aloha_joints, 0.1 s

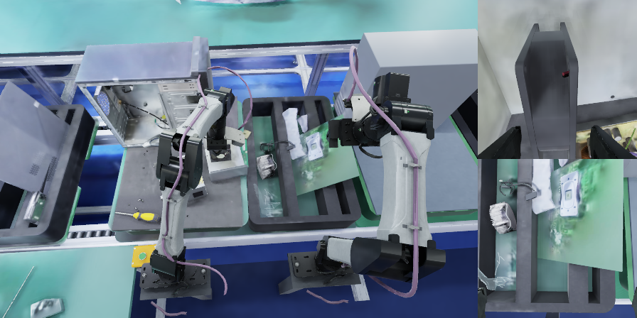R joints -13 75 91 -79 -7 -10, 277 -275 422, 48 1 -88, -2 -100 -3, 90. L joints -21 132 114 -76 -4 69, 411 91 194, -3 9 -100, -100 -1 3, 42. Camera -111 38 1001, 50 -3 -86, -6 -100 0
[-0.358, 2.303, 1.997, -1.325, -0.077, 1.203, 0.47, -0.230, 1.303, 1.590, -1.375, -0.122, -0.178, 1.00]

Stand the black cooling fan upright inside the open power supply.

[-0.356, 2.294, 1.927, -1.238, -0.066, 1.179, 0.47, -0.230, 1.303, 1.590, -1.375, -0.122, -0.178, 1.00]
